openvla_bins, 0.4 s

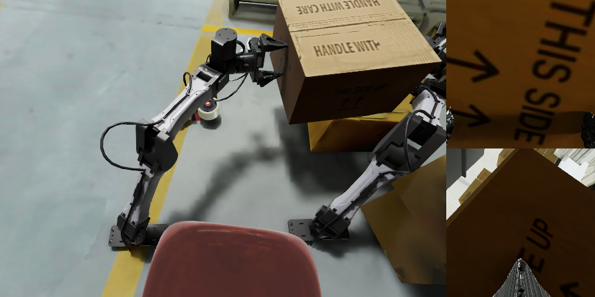R 526 -331 705, -66 -71 25, 36 0 93, 0. L 174 -267 713, 99 -11 9, 0 -62 -78, 94. Camera 881, -1 -46 -89

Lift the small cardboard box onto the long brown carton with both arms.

138 116 120 140 125 150 0 131 131 127 129 130 130 255
